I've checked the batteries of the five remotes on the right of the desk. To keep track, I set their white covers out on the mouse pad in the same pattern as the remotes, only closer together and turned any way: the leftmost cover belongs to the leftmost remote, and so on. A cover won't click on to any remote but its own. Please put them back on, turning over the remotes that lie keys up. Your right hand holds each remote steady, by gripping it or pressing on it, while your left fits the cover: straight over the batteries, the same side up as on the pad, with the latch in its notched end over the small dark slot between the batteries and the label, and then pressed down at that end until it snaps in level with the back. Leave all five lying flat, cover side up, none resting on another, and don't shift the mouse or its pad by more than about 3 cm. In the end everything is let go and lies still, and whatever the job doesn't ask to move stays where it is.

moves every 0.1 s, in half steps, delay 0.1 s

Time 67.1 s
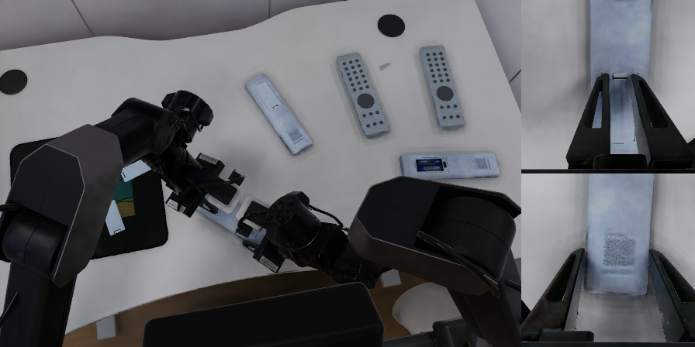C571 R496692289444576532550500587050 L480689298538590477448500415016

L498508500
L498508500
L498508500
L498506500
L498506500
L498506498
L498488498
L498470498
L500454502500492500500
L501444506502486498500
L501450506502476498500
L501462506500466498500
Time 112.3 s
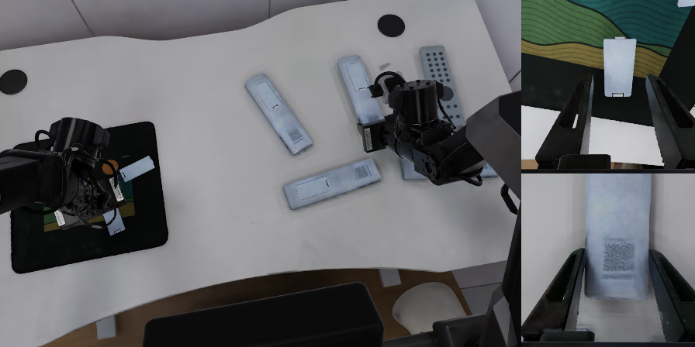C571 R554689340484577561597500526049 L431686295496599510591500541041

R501510504
R502510502
R501510504
R501506504
R501508504
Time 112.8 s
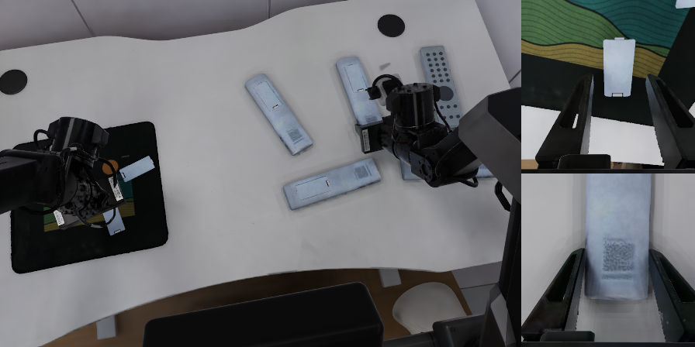C571 R554692341483577562597500526049 L431686295496599511591499541041

R501510504
R501506504502500500518
R504504501500500500518
R504502501500500500512
hold
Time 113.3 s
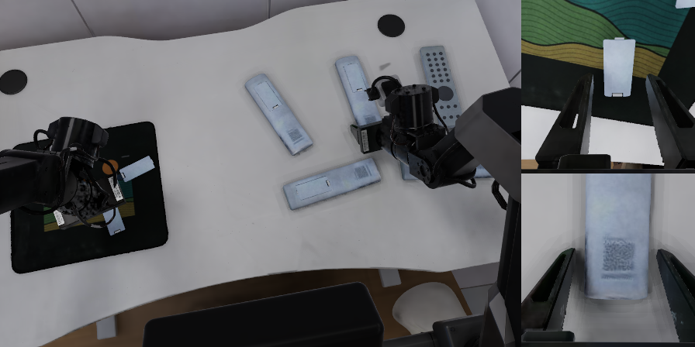C571 R554692342483576563597500526065 L431686295496599511591499541041

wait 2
R502484500
R500466498
R511446498502492500505
R521436495502484500505
R540454492502474502500
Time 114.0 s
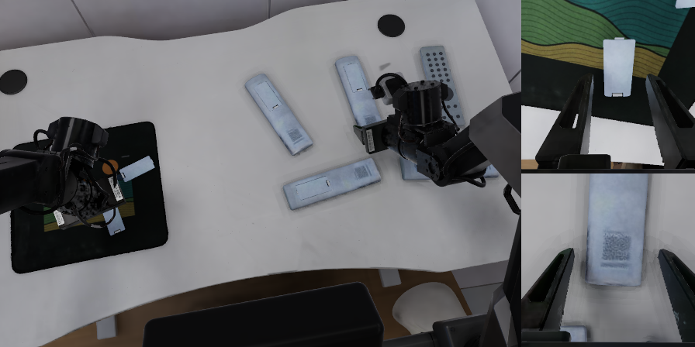C571 R555687340480577560595500531068 L431686295496599511591499541041

R549474488504468503500
R559494483500468500500
R556500479498468500500
R555498483500468500500
R555496483500468500500
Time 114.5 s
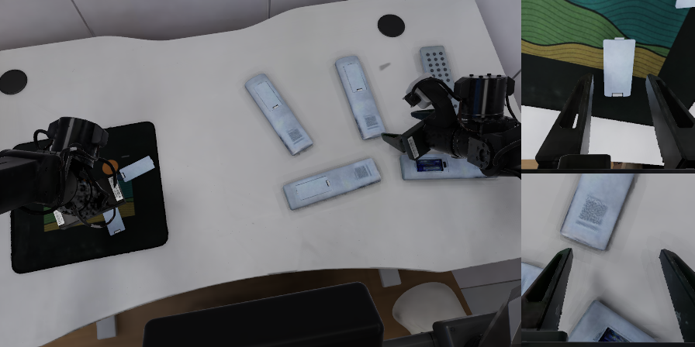C571 R565683335461576551579500561069 L431686295496599511591499541041

R557496485500468500500
R557496485500468500500
R557500485500468500500
R555500487498468500500
R555500487498468500500
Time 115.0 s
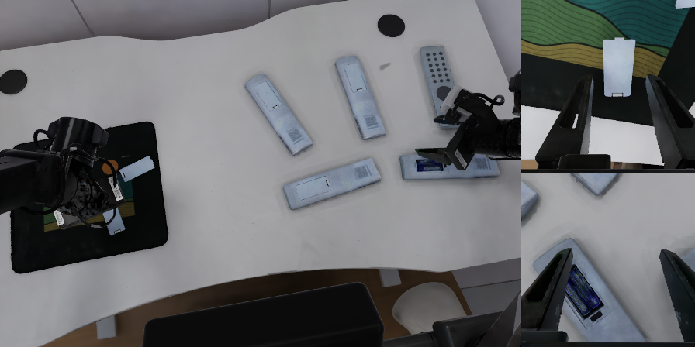C571 R578682330446576535554499584069 L431686295496599511591499541041

R553498486498468502500
R551498486498470502500
R549500488498472500500
R544500489498474500500
R542500491498474500500
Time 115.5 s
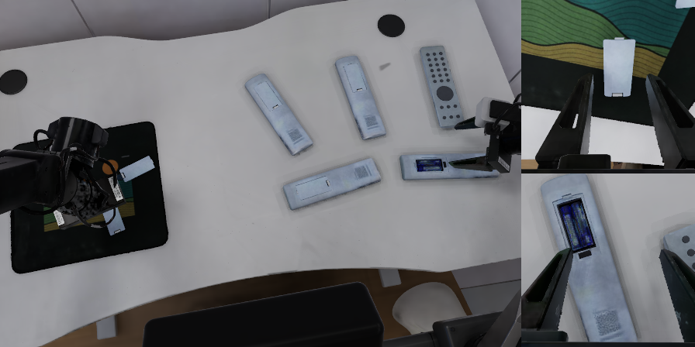C571 R589682325437576517525499597069 L431686295496599511591499541041

R538500490498476500500
R536500492498478500500
R534500491500482500500
R532502493500486500500
R500500500500500500500
